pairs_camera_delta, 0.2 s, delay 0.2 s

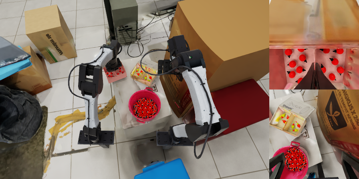R 181 -99 742, 4 0 100, 100 2 -4, 98. L -143 -136 1047, -5 32 95, 92 -36 17, 2. Camera 914, -2 -47 -88

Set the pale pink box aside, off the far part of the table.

R: position x=+0 y=+0 z=+0 | L: position x=+14 y=+40 z=-31 rotation rx=+5.2 ry=+5.7 rz=+2.4 grip=-2
